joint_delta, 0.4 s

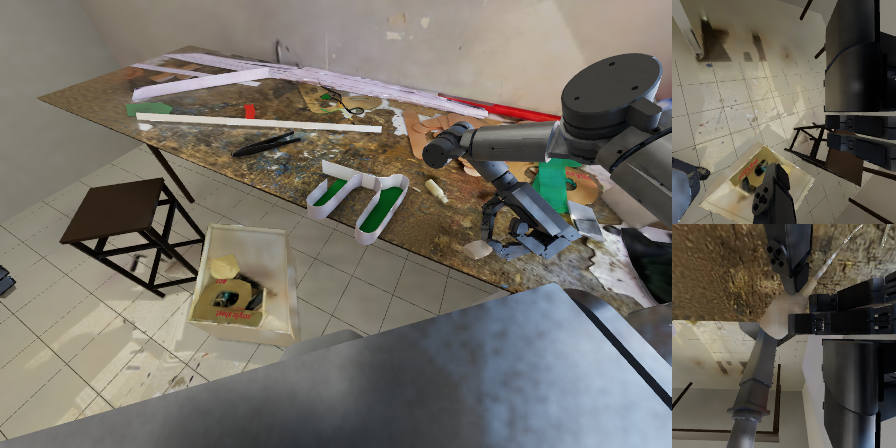R joints 4 86 -47 -44 -52 -130 -44, 245 -488 60, -9 60 -80, 99 -3 -13, 9, tips -112 -57 137, -113 -80 132, -70 -76 125, -51 -80 42, -35 -101 41. L joints -130 2 -41 129 2 -72 96, 404 671 101, -5 10 -99, 29 95 8, 83, tips -107 40 151, -144 128 148, -122 149 150, -47 84 40, -29 104 41. Torso joints 96. Base. Head -14 52. Camera 34 -16 568, 59 -15 -79, -25 -97 0

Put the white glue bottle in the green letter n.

R526497500491509483500498t501501501i500500500m501501500r500500499l500500499 L500500500500500500500498t500499500i500500500m500500500r500500500l500500500 B500500500 E500500
